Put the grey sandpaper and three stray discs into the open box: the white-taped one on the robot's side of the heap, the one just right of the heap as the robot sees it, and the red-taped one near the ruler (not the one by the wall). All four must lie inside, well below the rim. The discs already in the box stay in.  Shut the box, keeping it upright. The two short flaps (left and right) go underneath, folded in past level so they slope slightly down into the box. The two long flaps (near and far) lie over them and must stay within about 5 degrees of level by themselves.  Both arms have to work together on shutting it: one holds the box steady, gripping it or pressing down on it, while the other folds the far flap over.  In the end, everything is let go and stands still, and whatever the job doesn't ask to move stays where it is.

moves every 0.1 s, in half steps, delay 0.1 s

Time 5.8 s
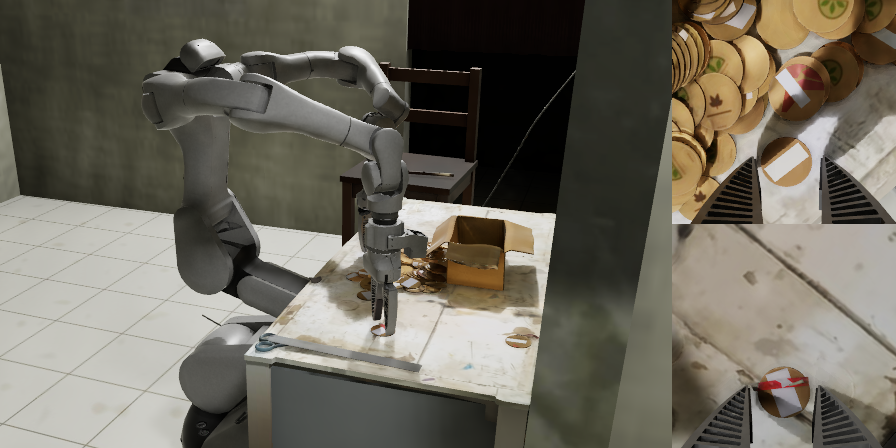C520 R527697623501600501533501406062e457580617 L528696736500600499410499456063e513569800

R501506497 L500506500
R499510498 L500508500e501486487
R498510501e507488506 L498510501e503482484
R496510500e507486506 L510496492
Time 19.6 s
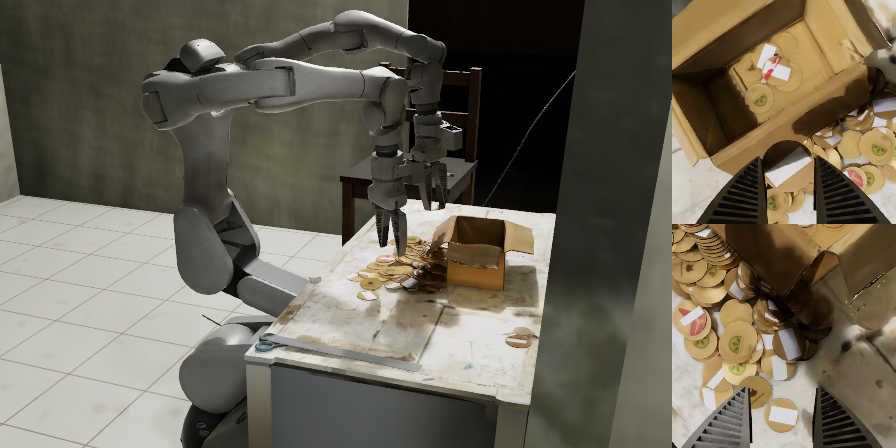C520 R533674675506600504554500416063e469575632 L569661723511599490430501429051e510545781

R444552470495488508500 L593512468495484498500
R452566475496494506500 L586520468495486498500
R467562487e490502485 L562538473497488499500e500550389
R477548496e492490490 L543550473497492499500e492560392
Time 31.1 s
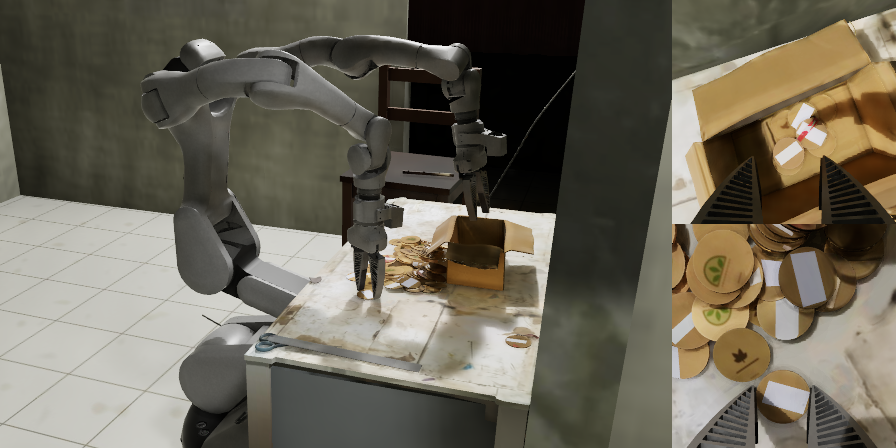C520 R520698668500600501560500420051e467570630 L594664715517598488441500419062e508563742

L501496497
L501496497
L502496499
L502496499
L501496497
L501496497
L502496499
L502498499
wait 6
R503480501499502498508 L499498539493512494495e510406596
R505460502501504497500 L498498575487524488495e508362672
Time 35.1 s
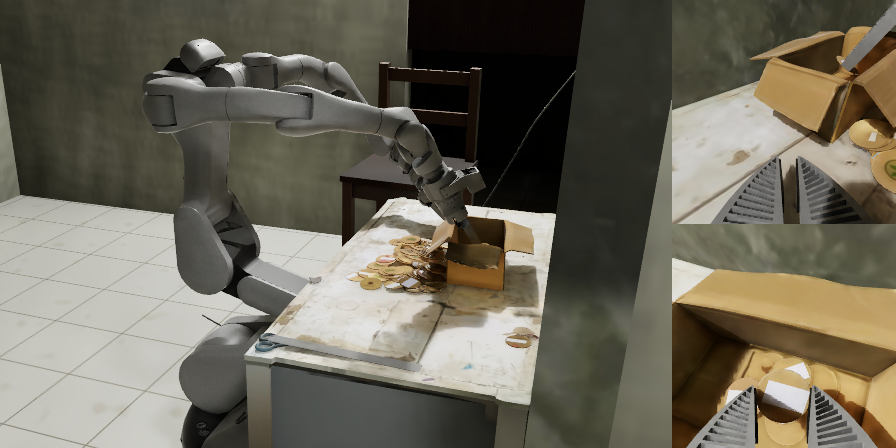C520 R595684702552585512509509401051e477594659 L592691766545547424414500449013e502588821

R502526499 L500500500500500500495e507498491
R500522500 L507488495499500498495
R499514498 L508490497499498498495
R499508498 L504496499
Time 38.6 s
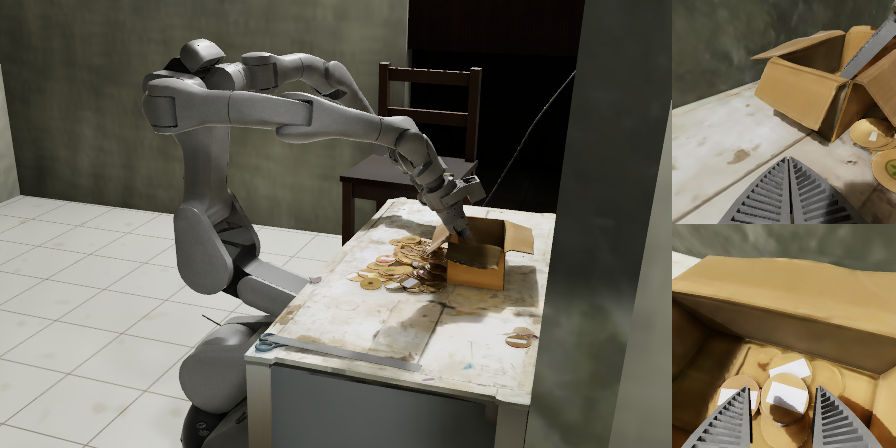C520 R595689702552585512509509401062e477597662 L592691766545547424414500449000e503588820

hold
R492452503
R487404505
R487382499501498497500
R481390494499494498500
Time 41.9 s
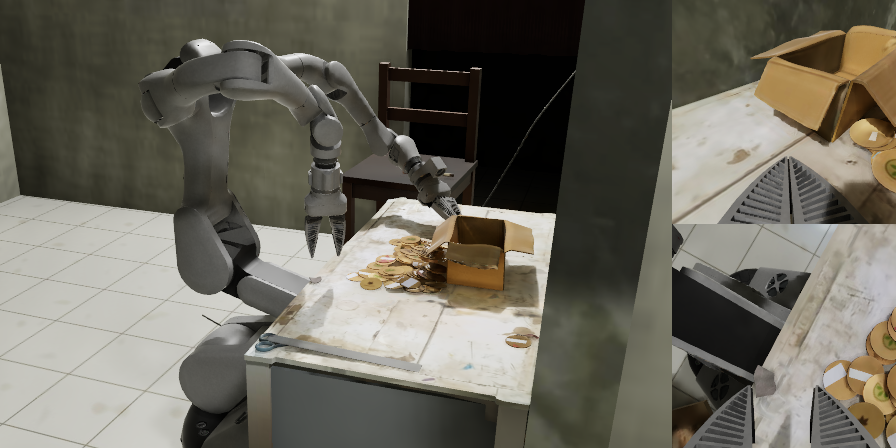C520 R492683691498599514599499515058e454565616 L592691766545547424414500449000e503588820

R477534496e498532490
R482528498e497530492
R487520500
R489514500
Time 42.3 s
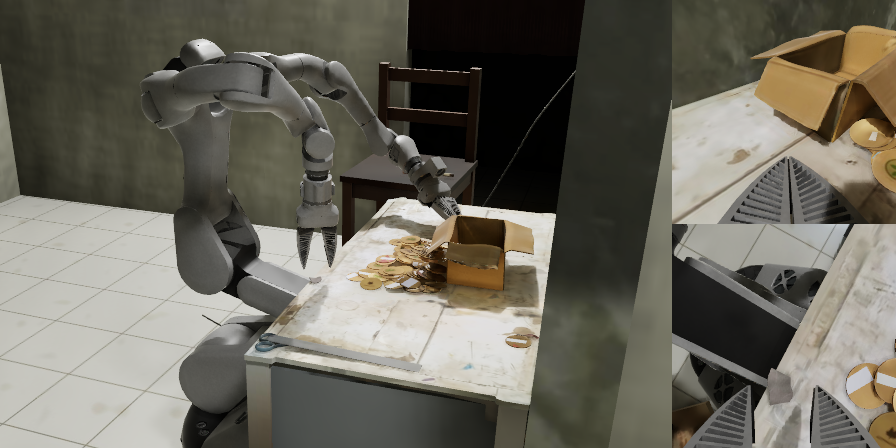C520 R487689691498599514599500515058e454570615 L592691766545547424414500449000e503588820

R495508498
R499504496
hold
hold
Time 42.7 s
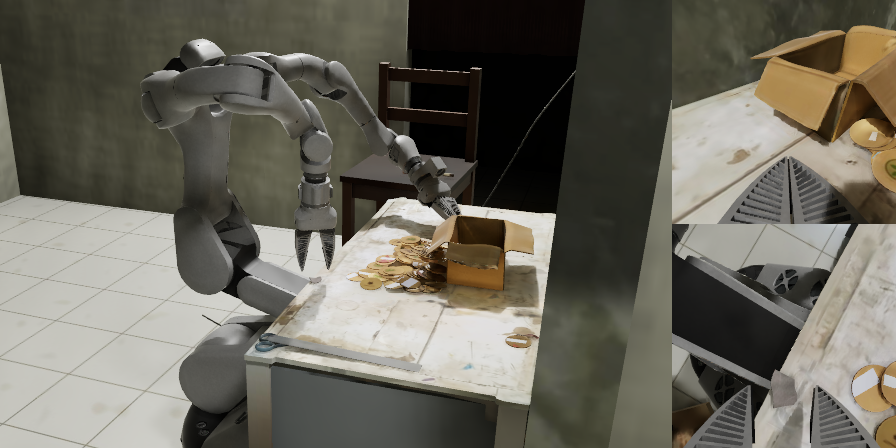C520 R486691691498599514599500515058e454572614 L592691766545547424414500449000e503588820

hold
R499510498501500502495
R501518497499500503495
R500520500499500503494
R499520498
R501516497501500502500
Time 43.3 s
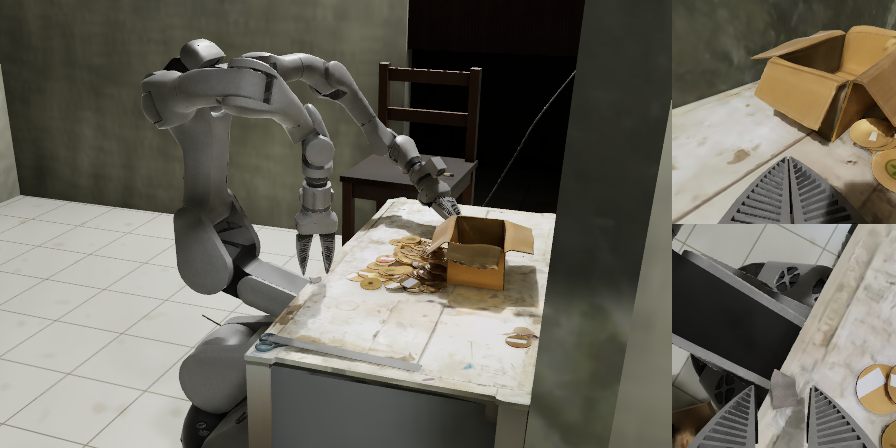C520 R486694690497599513599501515050e455573615 L592691766545547424414500449000e503588820

R503514501
R499512503
R498510501
R502508499
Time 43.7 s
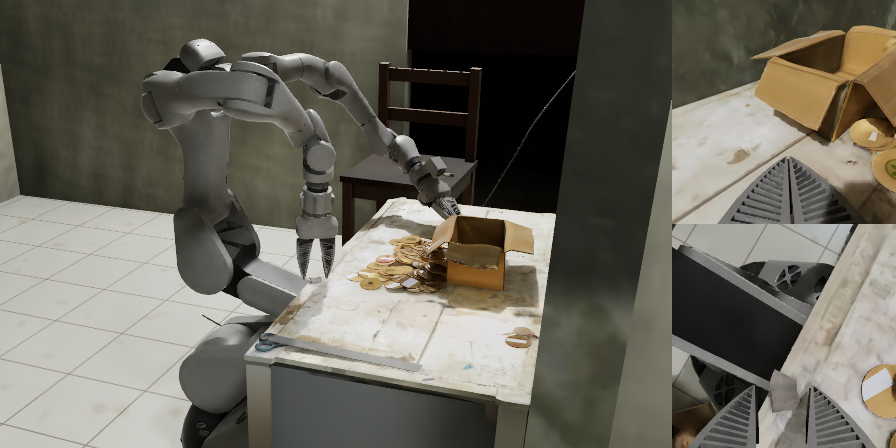C520 R486696690496599514599502515049e455575615 L592691766545547424414500449000e503588820

R503506501
R501506502
R501506502
R503504501
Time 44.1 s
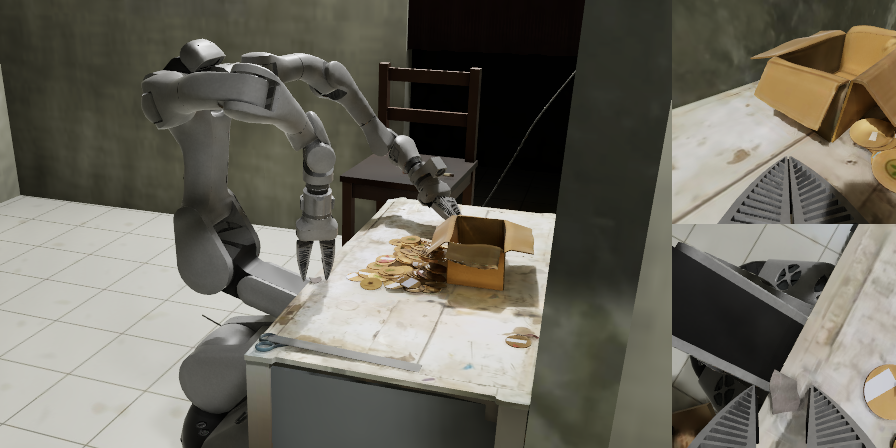C520 R486697690496599514599502515049e455575615 L592691766545547424414500449000e503588820

R503504501
R502504499
R500504500
hold
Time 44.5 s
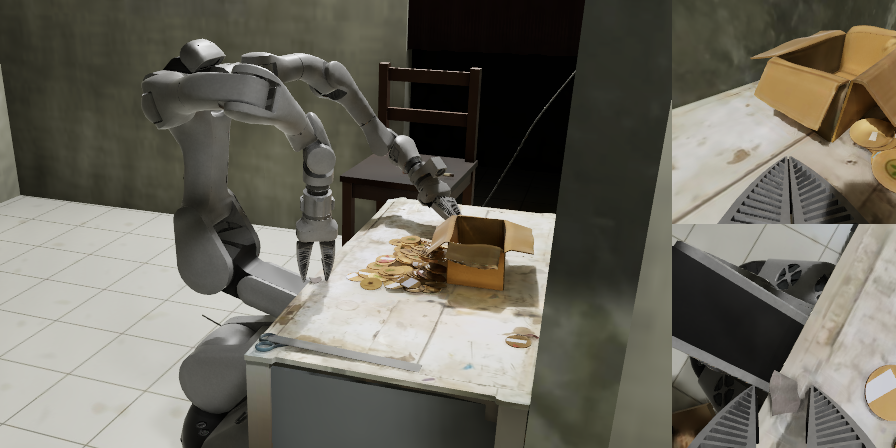C520 R486698690496599514599502515049e455576615 L592691766545547424414500449000e503588820

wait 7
R503504501500500500495
R503504501500500500495
R500502500500500500492
R496500500500500500492
R496500500501500502492
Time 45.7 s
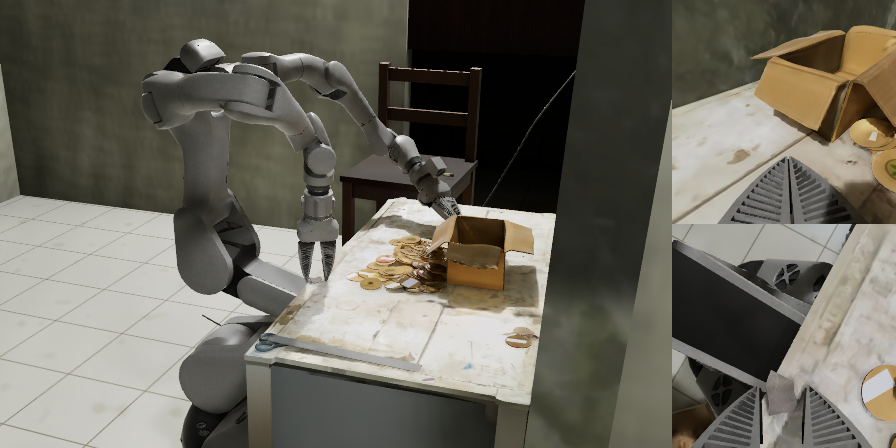C520 R487698690497599514599501515039e455576615 L592691766545547424414500449000e503588820

R497500499499500503492
R497500499498500501492
R496500500500500500492
R496498500501502502492
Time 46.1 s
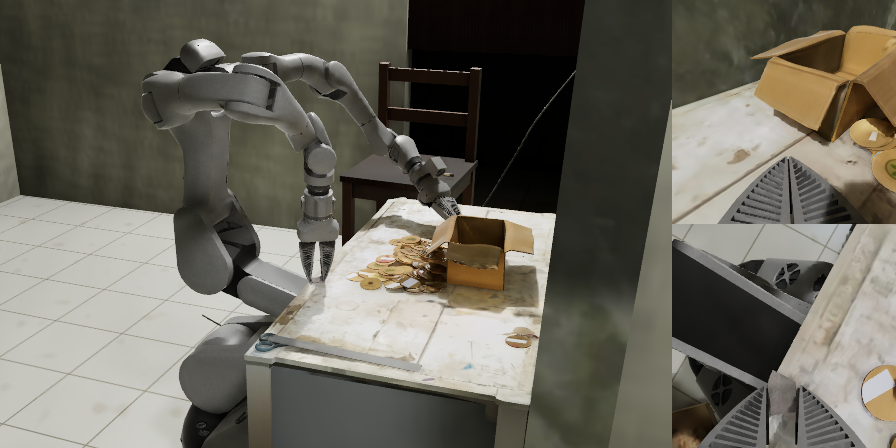C520 R487698690497599514599501516026e456576615 L592691766545547424414500449000e503588820

R498498501501502502492
R498500501501500502492
R496500501501500502495
R498500501500500500495
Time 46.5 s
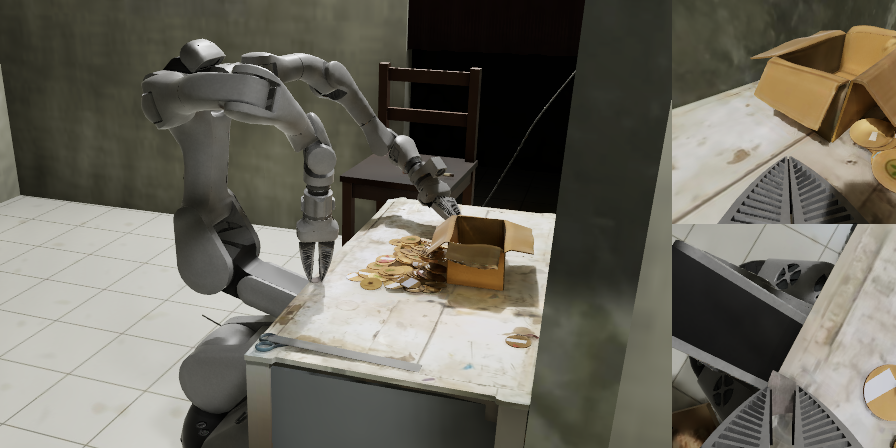C520 R487698690496599514599502515021e455576615 L592691766545547424414500449000e503588820

R500498500500500500506
hold
hold
hold
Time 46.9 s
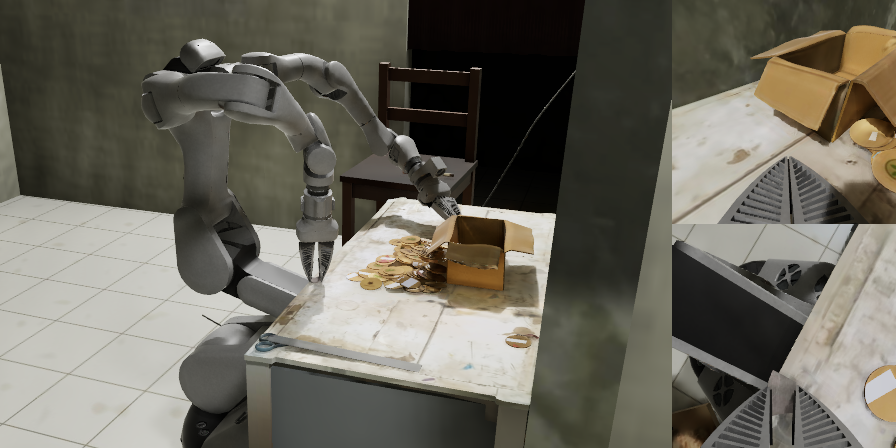C520 R487698690496599514599502516021e455576615 L592691766545547424414500449000e503588820

R503482501500502500500
R506464500500506500500
R524444502503518497500
R539432503506530493500
R552430502507536491500
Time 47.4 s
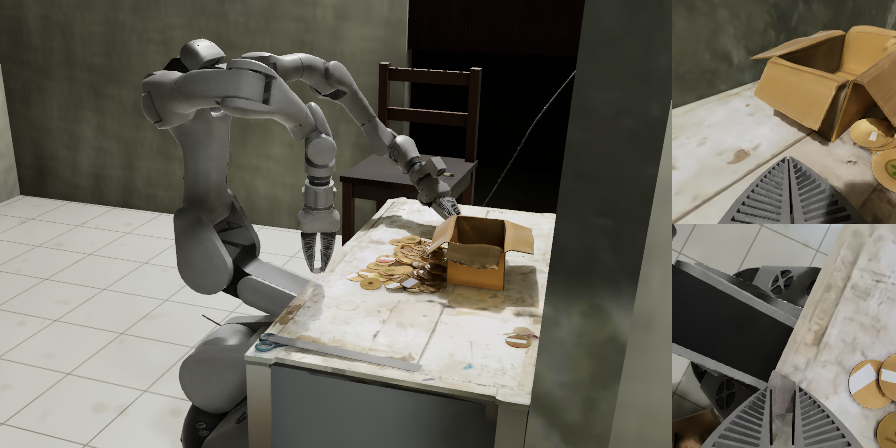C520 R488692691497599515600502510021e454573614 L592691766545547424414500449000e503588820

R553430500509536490500
R561438499509536490500e490508489
R570444500508538493500e499510498
R571462501509540495500
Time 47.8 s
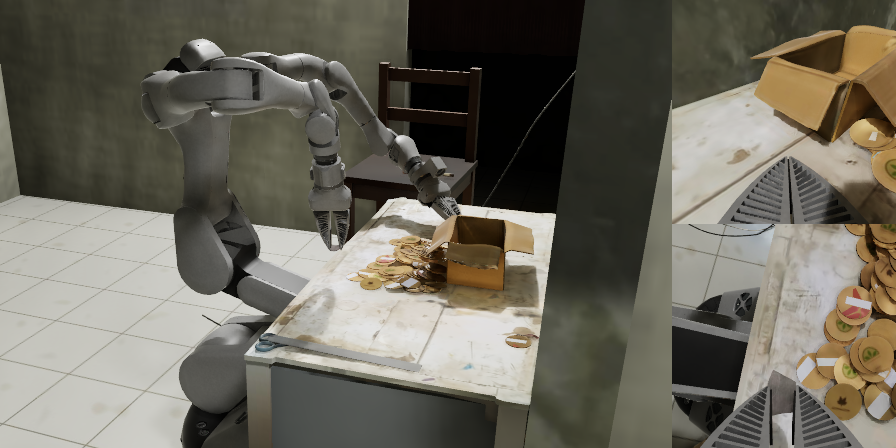C520 R502676692510597522598494481021e451572612 L592691766545547424414500449000e503588820

R581466504508538493500
R585476505509536495500
R592480506509536495500
R595482510509538495500
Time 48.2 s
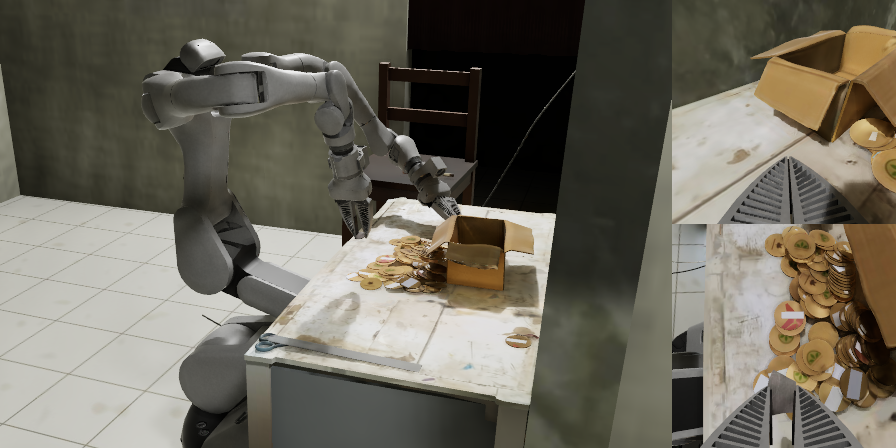C520 R519669693521595524589492455021e454574614 L592691766545547424414500449000e503588820

R596484511508536493500
R596484511508536493500e528496530
R595480514511536494500e529496532
R602474511509536490500
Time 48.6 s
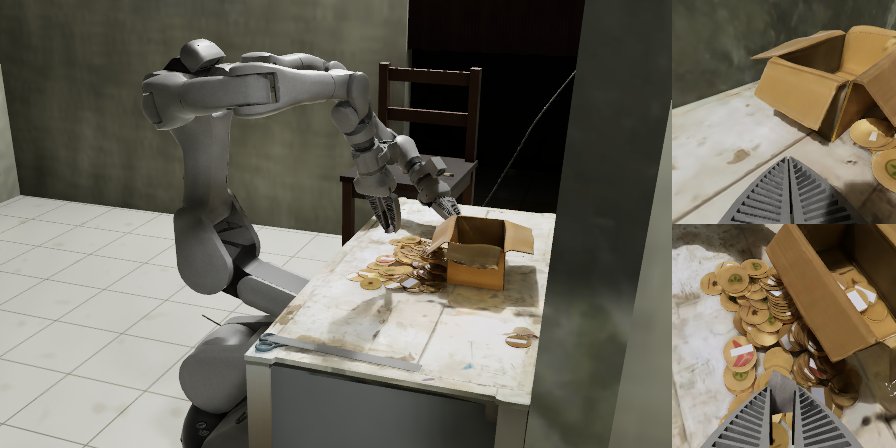C520 R539665695531592522573492432021e460575620 L592691766545547424414500449000e503588820

R601478514509536490500
R597486515510536492500
R598490517510536492500
R598494517511536494500
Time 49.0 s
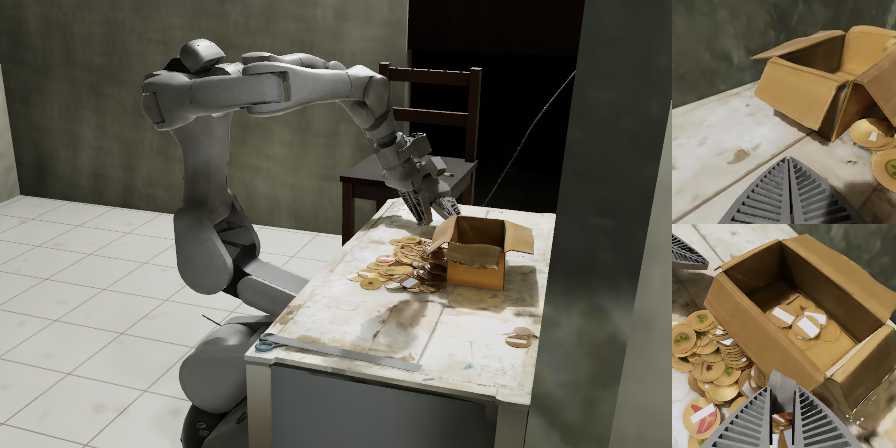C520 R560661696543589518551492415021e466577628 L592691766545547424414500449000e503588820

R596498518511536494500e536540561
R594506517510536492500e534548564
R583522518509534495500
R573530518509528497500
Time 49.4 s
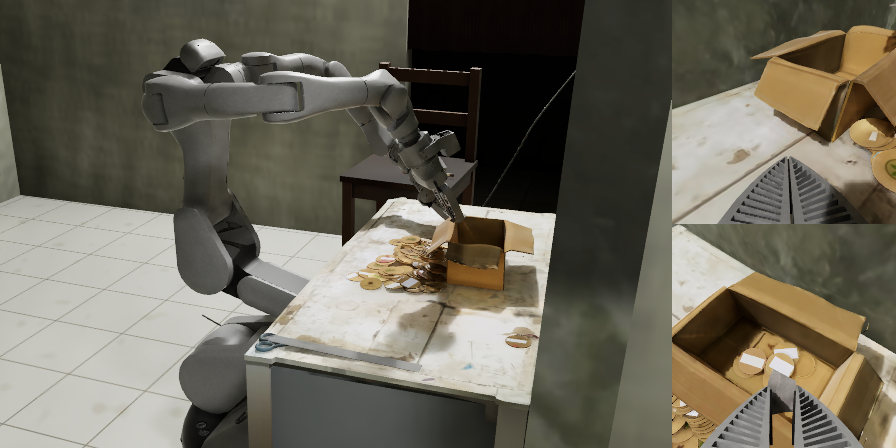C520 R578660697551585512530495405021e472582638 L592691766545547424414500449000e503588820

R564536517508522497500
R549552512506516498500
R538562511504512499500
R524576506502506499500
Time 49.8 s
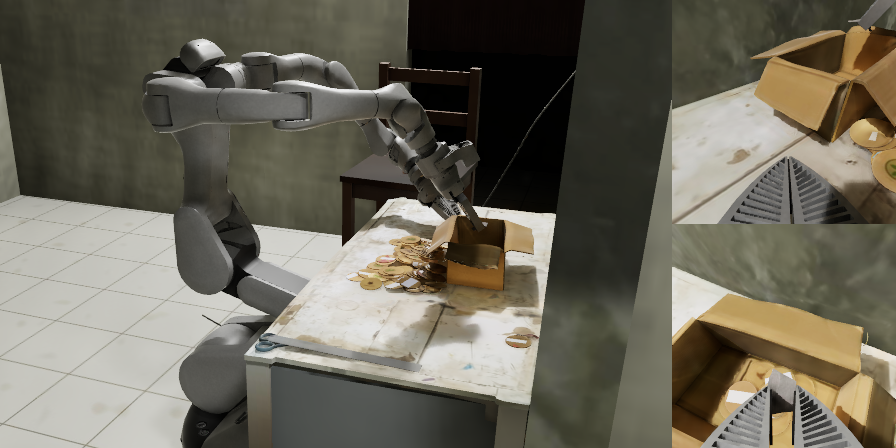C520 R593668698556583506512499401021e477591652 L592691766545547424414500449000e503588820

R513586506e496560536
R506576504e496554529
R496568506
R500546504
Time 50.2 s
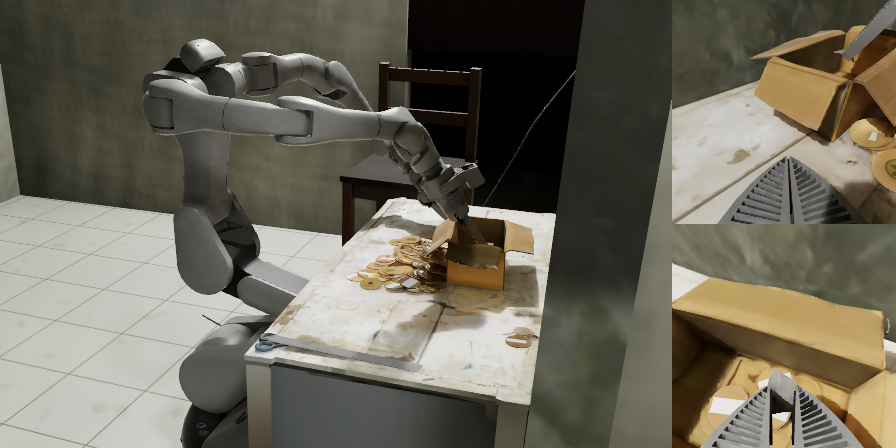C520 R597680698556582505510499401021e476599658 L592691766545547424414500449000e503588820

R503534503
R501524504
R499518503
R500512500
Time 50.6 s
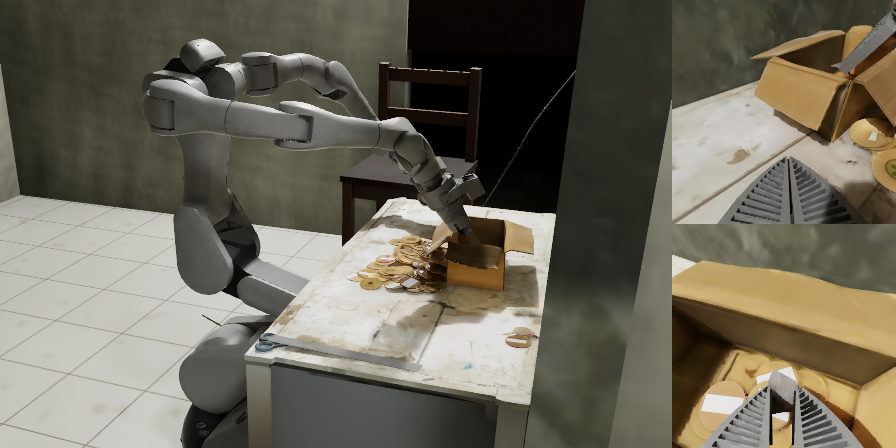C520 R597688699556583506511500401021e476603661 L592691766545547424414500449000e503588820

R500506500
hold
hold
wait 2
R501502502500502500514
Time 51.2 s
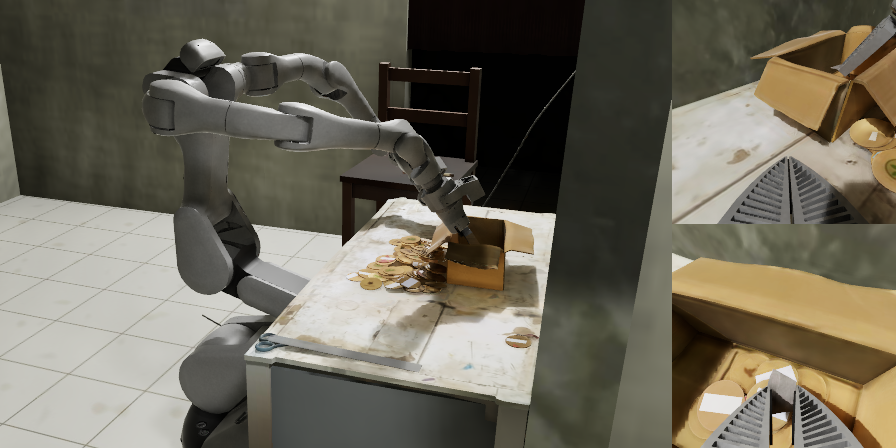C520 R597688699556583506511500401021e476603662 L592691766545547424414500449000e503588820

R500502500500502500512
R500500500500500500507
hold
hold
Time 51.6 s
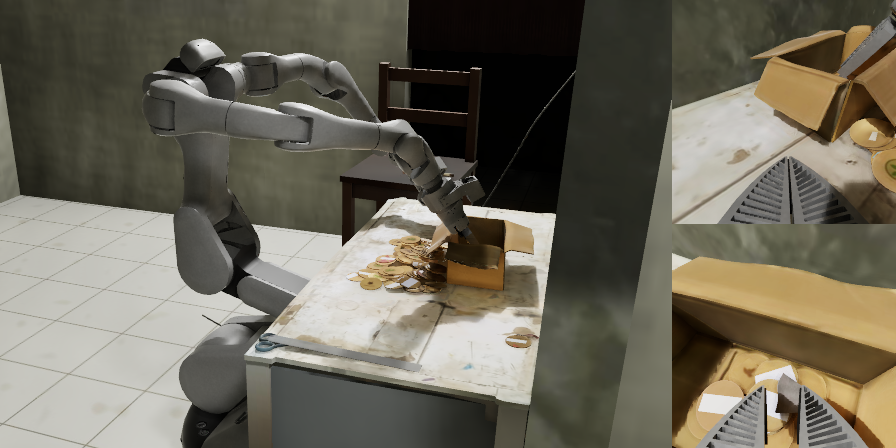C520 R597689699556583505510499401031e476603662 L592691766545547424414500449000e503588820

hold
R485472501502500499495
R472446500501498497495
R472430493500500496494
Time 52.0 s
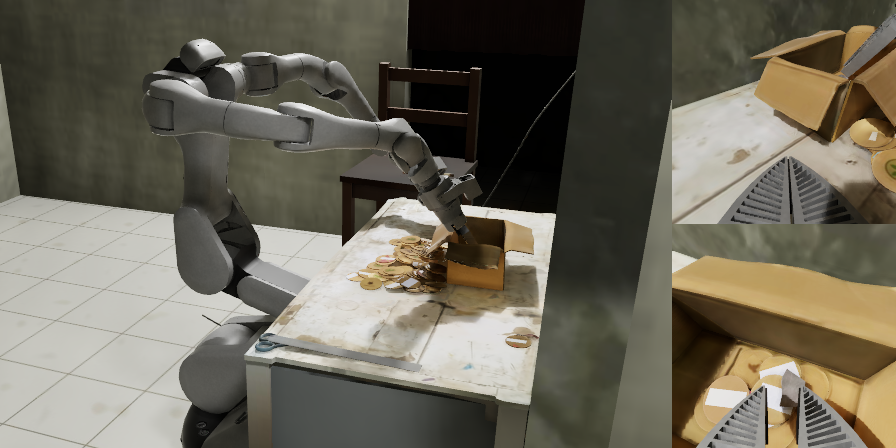C520 R594686700556583506511500401028e475603657 L592691766545547424414500449000e503588820

R470430500503496486494
R466432511504492477494
R472450504503494480494e464516420
R472462504505494475494e457530429
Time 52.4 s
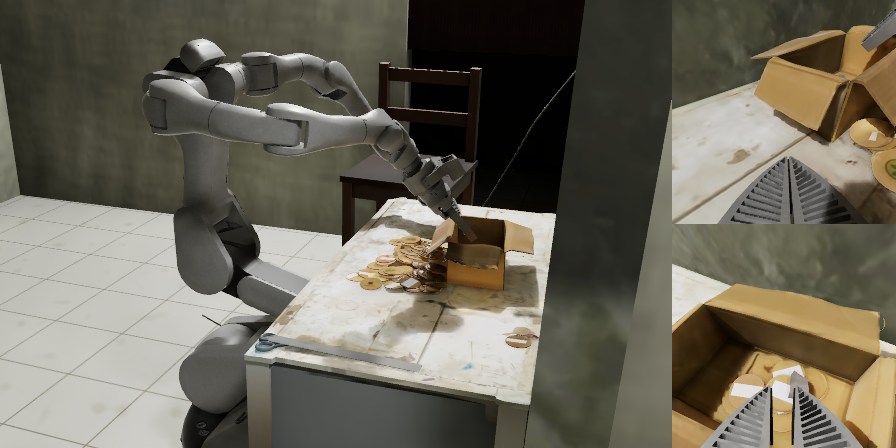C520 R588673701564576510515500401019e470601639 L592691766545547424414500449000e503588820

R465470509505492468494
R464482507507496467495
R469494503509500467495
R477516502507502474495 L507504478
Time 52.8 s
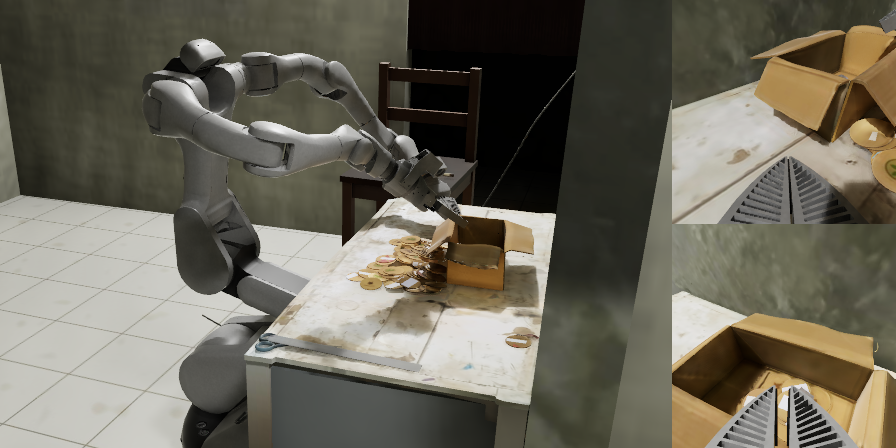C520 R583665704580558515520499402009e461608627 L592691766545547424414500449000e503588820

R483532500506502483495 L513508459
R489532500504502492500 L512510451
R494528500 L506512459
R498520501 L505510466
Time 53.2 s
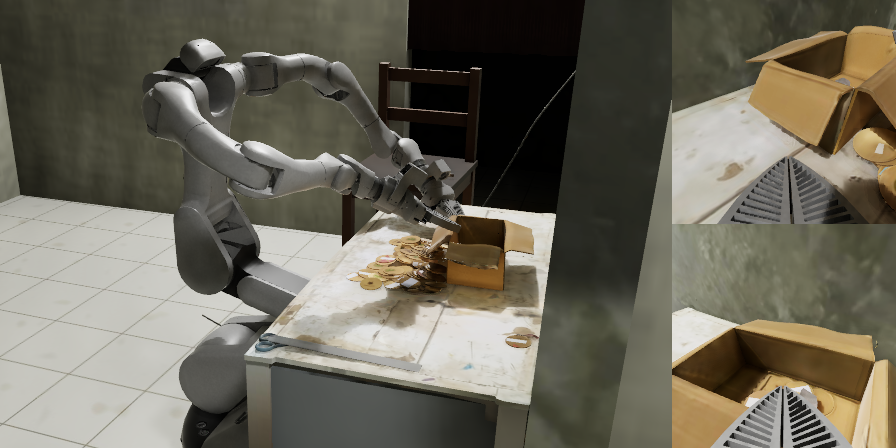C520 R580669704586548516519500402000e454616623 L594691760545547424414500449000e505588818

R500512500 L503506480
R500508500 L502506482
R500508500 L505506483
R500508500e494512502 L502506482
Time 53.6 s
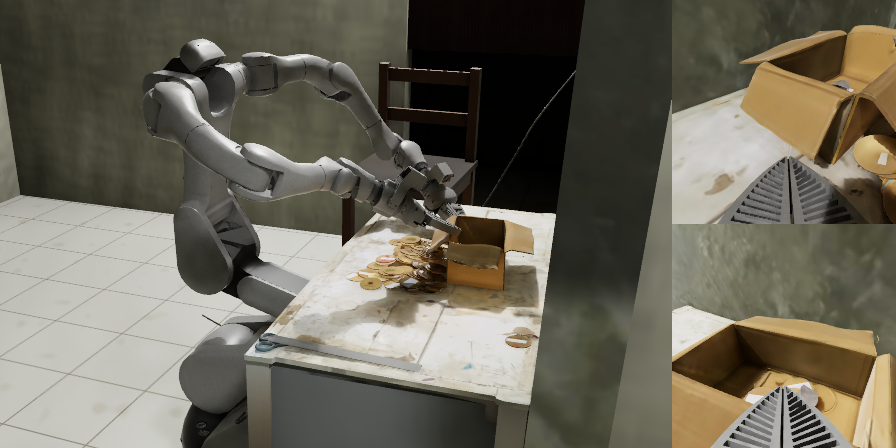C520 R580672704586548516518500402000e454617624 L595692754545547424414500449000e506588815

R498510501 L501506487
R498512501 L502506489
R497512499 L502506489
R497512499 L503506490
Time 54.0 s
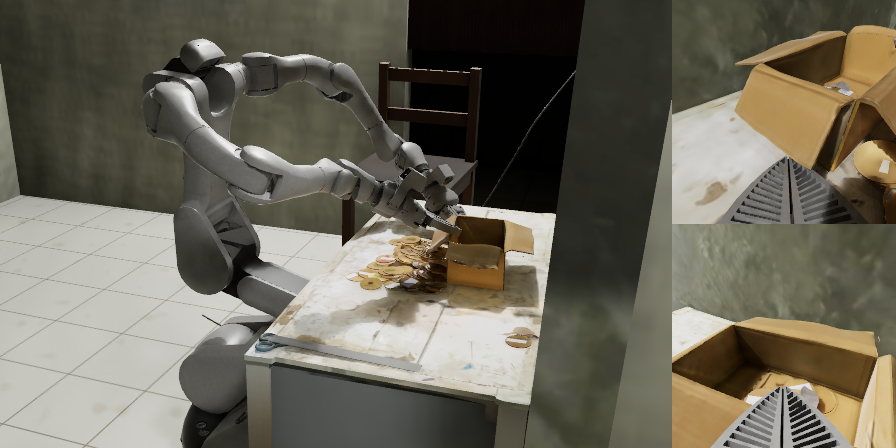C520 R581672704586548516518500402000e453619624 L596693752545547424414500449000e507588814

R496514500 L503504490
R496514500 L502504493
R496514500 L500504496
R496512500
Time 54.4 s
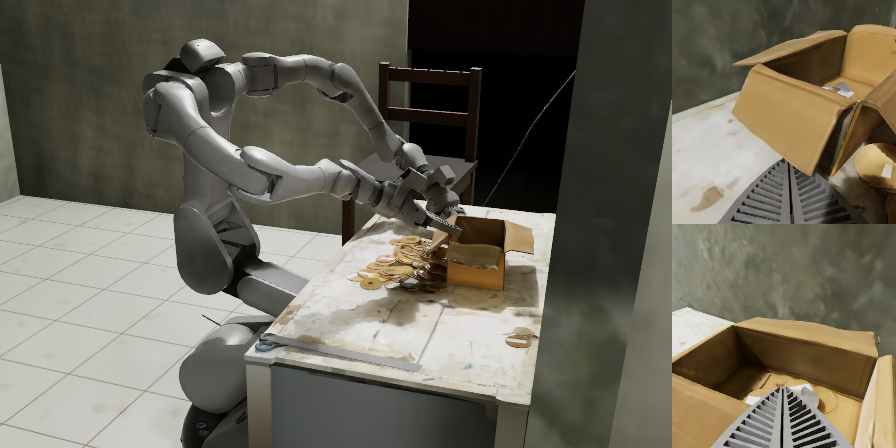C520 R581672704587547516518500402000e453619624 L596693750545547424414500449000e508588813

R496512500
R496512500
R496512500
R494512500
R493512498
R495512498
R496512500 L506470511
R496512500 L513438519
R496512500 L518414513503502501500
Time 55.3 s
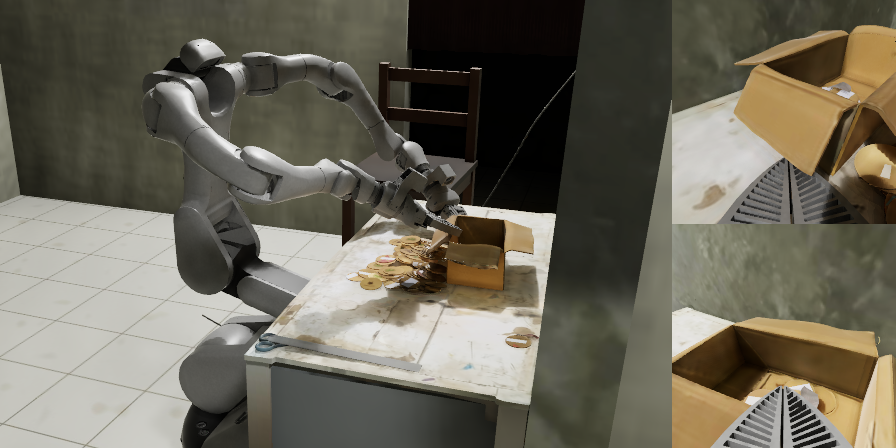C520 R581672704587547516518500402000e453619624 L596691752545548425414499449000e507586814

R494512500 L520406503503502501500
R494512500 L520404490504500500500
R494512500 L513408482507500502500
R494512500 L511408466507500502500e464442530
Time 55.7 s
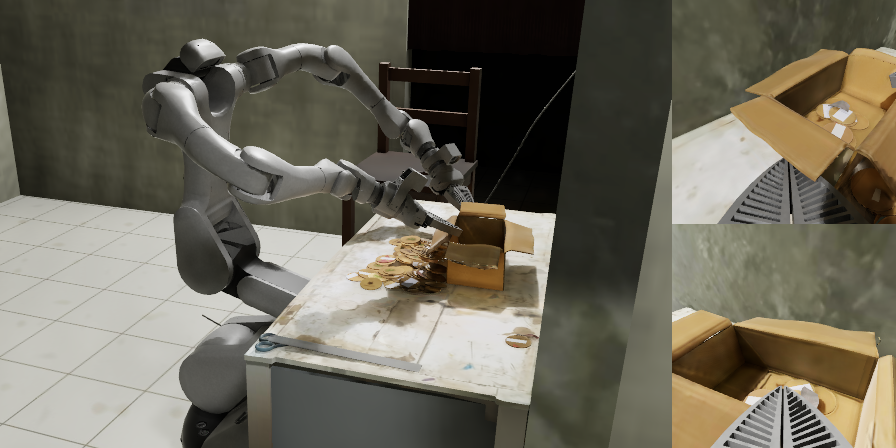C520 R581672704587547516518500402000e453619624 L598677752543553427414499449000e502573820

R494512500 L509414456507500502500e469450524
R494512500 L500440449510500505500
R494512500 L496454437513500506500
R494512500 L496468455508502504500
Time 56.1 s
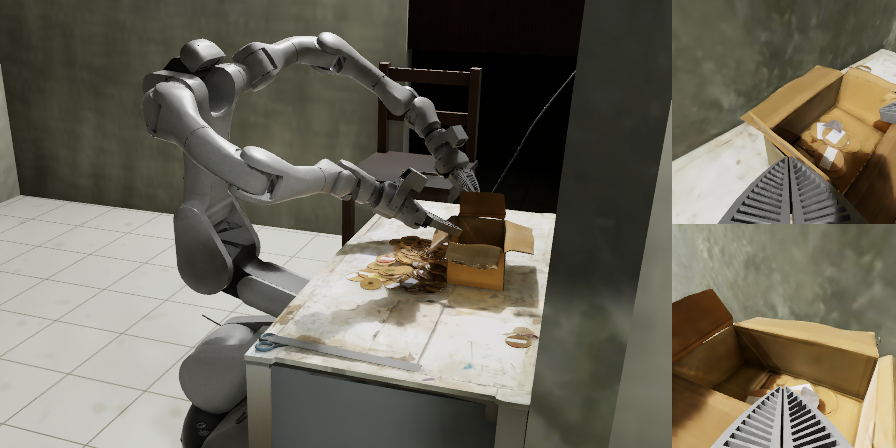C520 R581672704587547516518500402000e453619624 L599664744541559431414499448000e498563822

R494512500 L495488453
R494512500 L494506438503500501500
R494512500 L492510454
R494512500 L489522466
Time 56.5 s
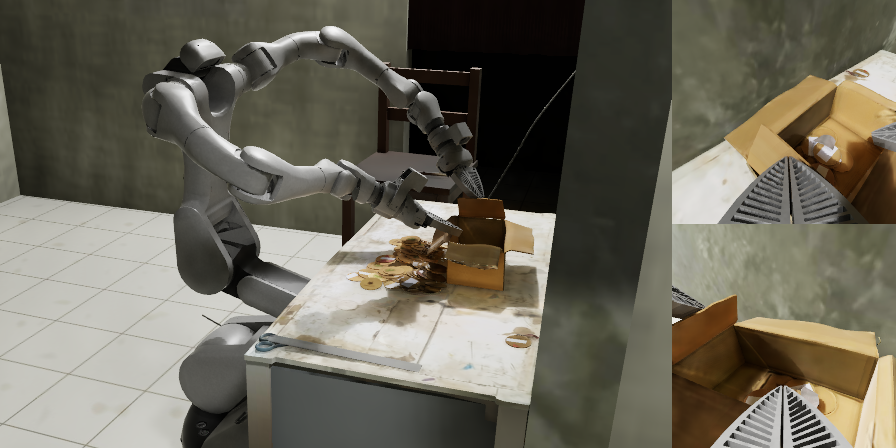C520 R581672704587547516518500402000e453619624 L598662733540562432414500448000e500559818

R494512500 L494528466
R494512500 L493526464
R494512500 L495528476503502501500
R494512500 L497528486
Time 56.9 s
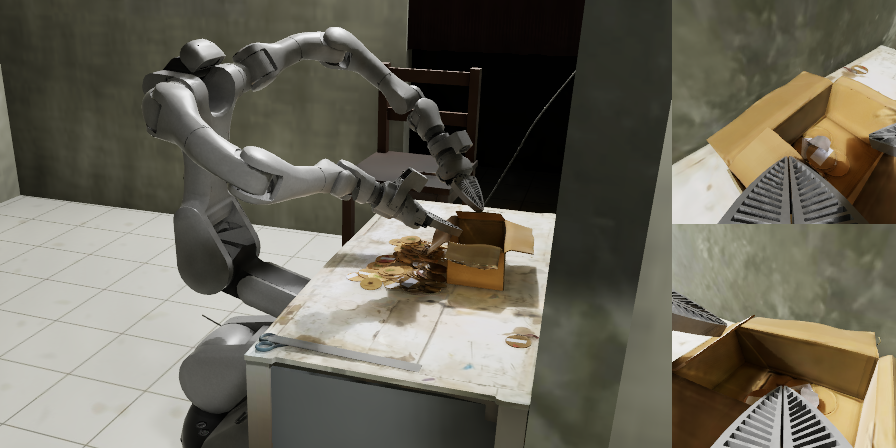C520 R581672704587547516518500402000e453619624 L597667727540563433414499449000e503560815

R494512500 L500524494503500501500e509514495
R494512500 L500516496
R494512500 L498522505
R494512500 L500518506
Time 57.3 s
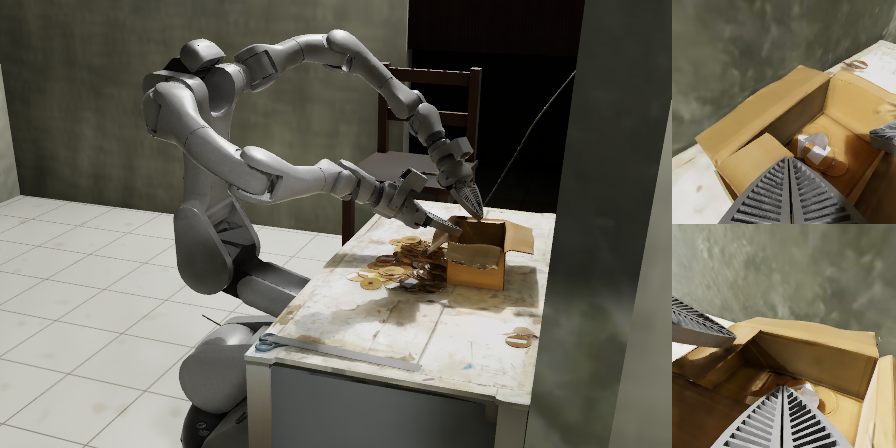C520 R581672704587547516518500402000e453619624 L597671725539564434414499449000e505561813

R494512500 L503510501
R494512500 L504506499
R494512500 L504506499
R494512500 L503506501
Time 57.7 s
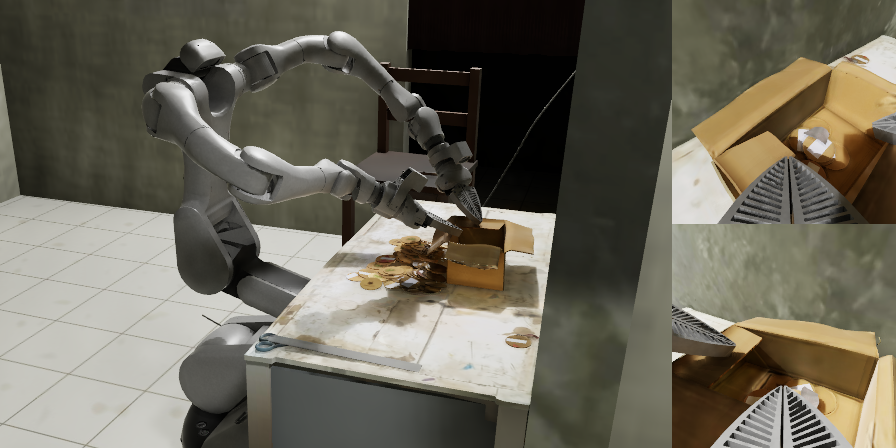C520 R581672704587547516518500402000e453619624 L596673725539564434414499449000e506563812

R494512500 L503506501
R494512500 L504504500
R494512500
R494512500 L504496499
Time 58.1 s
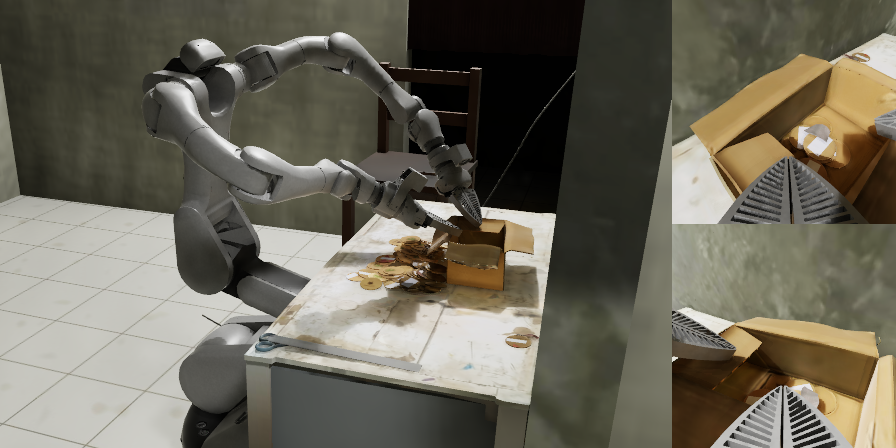C520 R581672704587547516518500402000e453619624 L596675726539564434414499449000e506563812

R494512500 L504496499
R494512500 L504496499
R494512500 L502496499
R494512500 L503496501
R494512500 L502496499
R494512500 L502496499
R494512500 L502496499
R494512500 L502496499
R494512500 L502496499
R494512500 L502496499
R494512500 L502496499
R494512500
R494512500
R494512500
R494512500
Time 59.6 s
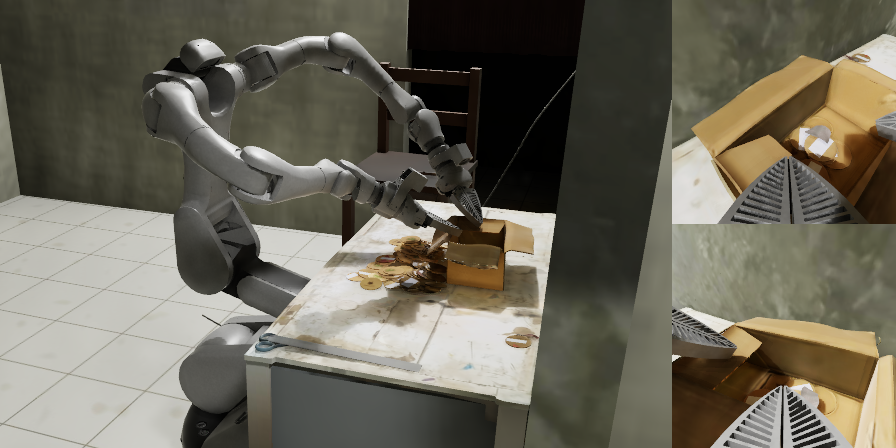C520 R581672704587547516518500402000e453619624 L597674725539564434414499449000e506563812

R494512500
R492486495501498502500 L497480514514502508500
R488460490 L493460528527502516500
R479454465499498498500 L499458526526504514500
R469464445500496496500 L498476524521506509500
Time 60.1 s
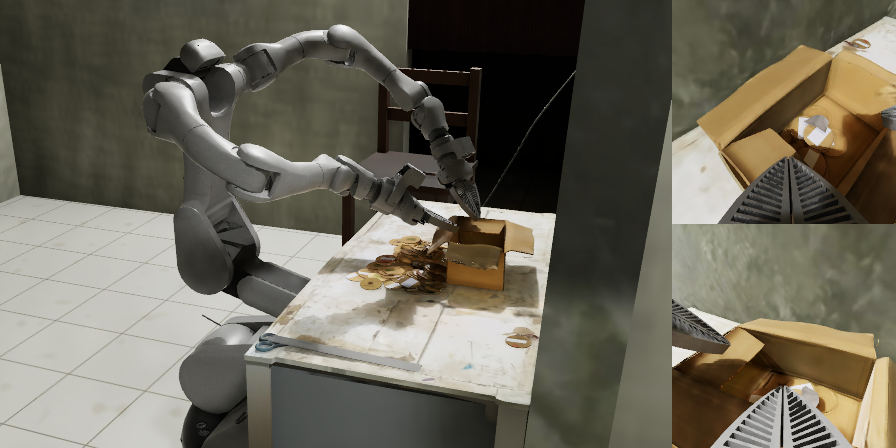C520 R579668703586548518520501402000e451617621 L596671729533574441413499450000e506557809

R466476436e437494446 L495492525521506509500
R466480432500498496500e433498450 L494498524521508509500
R459496434500496496500 L494500524521508509500
R459498430 L494502524521508509500
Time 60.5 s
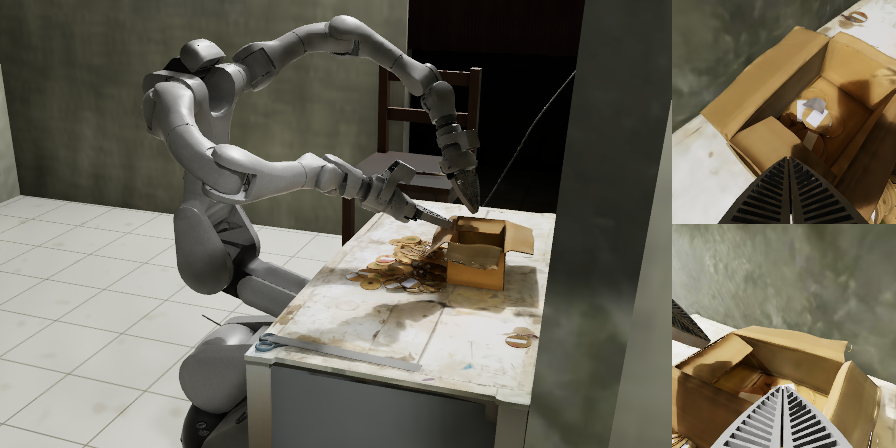C520 R572663692587545521523500403000e440615612 L594668733525583450411500455000e507550802

R475496450499500498500 L495502517513504506500
R479502450500500496500 L495504517513504506500
R474510441502498495500 L491508522518506508500
R467520429500500496500 L491506522521508509500
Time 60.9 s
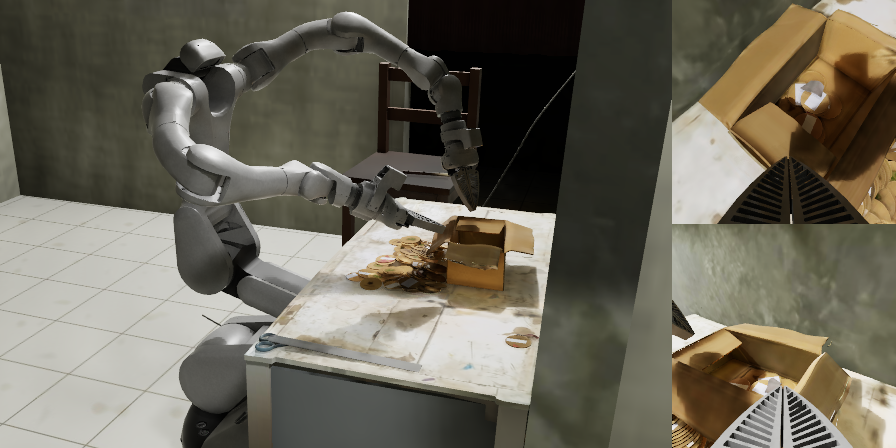C520 R566662682588542523525500403000e429613605 L593668737519589458409500459000e508548795

R480512452e449508489 L493508515513504506500
R484522457501502497500e454514496 L496512512508502504500e506506487
R478542451503500497500 L495516515508502505500
R478548436 L493516511508502505500
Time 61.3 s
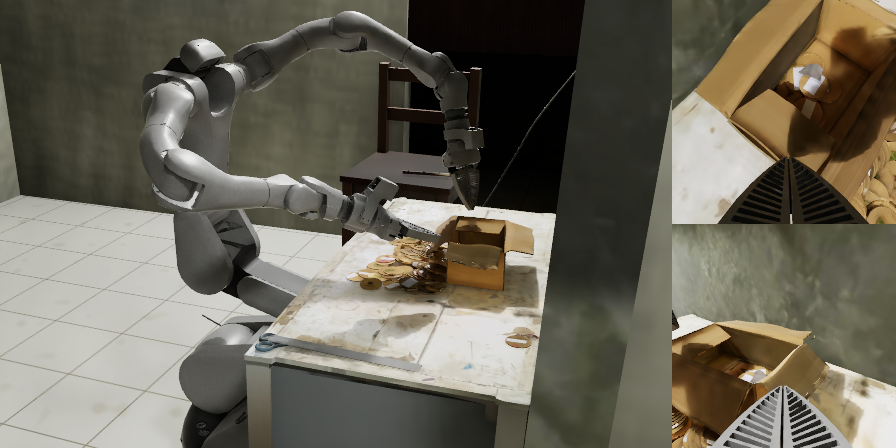C520 R562665672589539524526500403000e418614603 L593669740514593465407500462000e510548789

R492560454501502497500 L496518506506502504500
R505570475 L497522503
R509572490 L496522501
R524560508 L496518500
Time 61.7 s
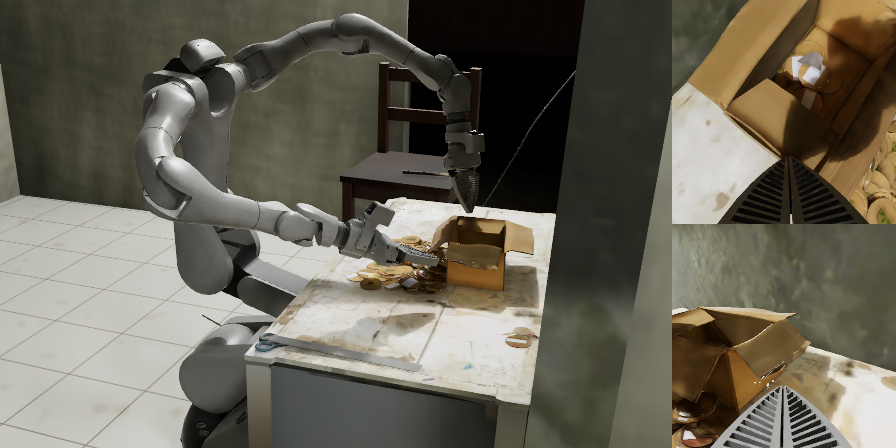C520 R561675664590537523525500403000e413617603 L592671741512594468407499463000e511549786

R540554521e537548531 L496516500
R527532520e524534523 L495512498
R522524526 L497506497
R535510525 L499504496
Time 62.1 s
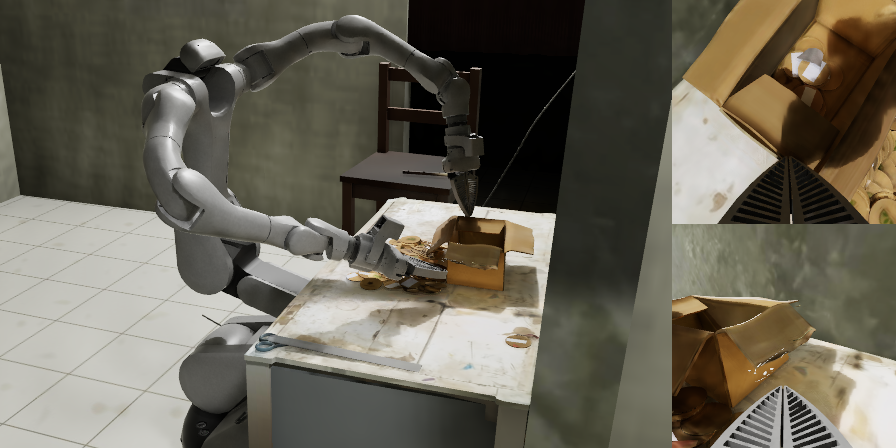C520 R567684666590537523525500403000e418624607 L592674742512594468407499463000e511550786

R539504526 L499504496
R526498512 L497504497
R522496509 L497504499
R526498507 L497504499
